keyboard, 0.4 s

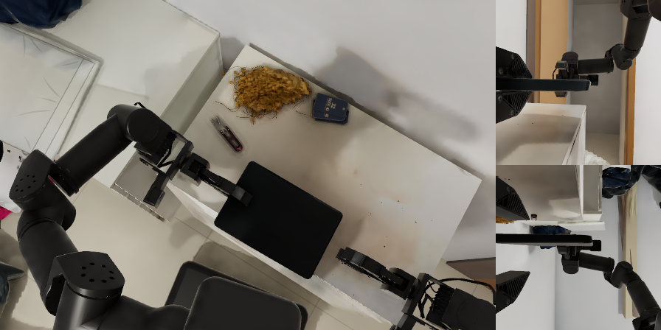R 215 1087 53, -87 0 50, 0 -100 -1, 63. L -7 1095 178, 86 2 -51, -2 100 0, 14. Camera 1200, 0 97 23, 100 0 0

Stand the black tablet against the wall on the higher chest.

R> x1 L> x14
